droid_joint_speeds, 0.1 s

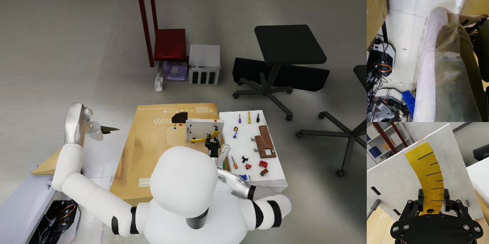R joints 21 35 -71 -96 2 35 -59, 494 -145 125, 100 -4 4, -2 -88 -47, 30. L joints -83 58 88 -52 3 8 -84, 485 525 150, 2 8 -100, 20 -98 -7, 70. Camera -160 33 1250, 56 -1 -83, -4 -100 -1

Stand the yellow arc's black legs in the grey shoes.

[0.03, -0.04, 0.00, 0.10, 0.00, -0.05, 0.03, 1.00, 0.00, 0.00, 0.00, 0.00, 0.00, 0.00, 0.00, 0.00]
